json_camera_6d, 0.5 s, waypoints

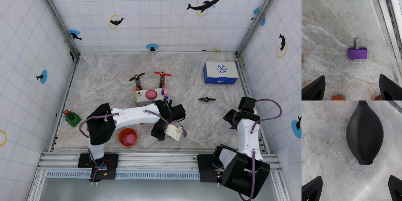R 446 118 923, 30 20 93, 66 66 -35, 77. L 54 162 906, 3 48 88, -43 80 -42, 63. Camera 950, -2 -49 -87
{"right": {"position": [0.446, 0.118, 0.923], "rotation": [0.686, -0.725, -0.069, 0.663, 0.661, -0.353], "gripper": 0.077}, "left": {"position": [0.054, 0.162, 0.906], "rotation": [0.901, 0.367, -0.231, -0.433, 0.796, -0.422], "gripper": 0.063}}

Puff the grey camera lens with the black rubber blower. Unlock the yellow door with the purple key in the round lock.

{"right": {"position": [0.473, 0.104, 0.915], "rotation": [0.555, -0.778, -0.293, 0.693, 0.628, -0.355], "gripper": 0.078}, "left": {"position": [0.053, 0.167, 0.908], "rotation": [0.896, 0.380, -0.229, -0.444, 0.780, -0.441], "gripper": 0.063}}
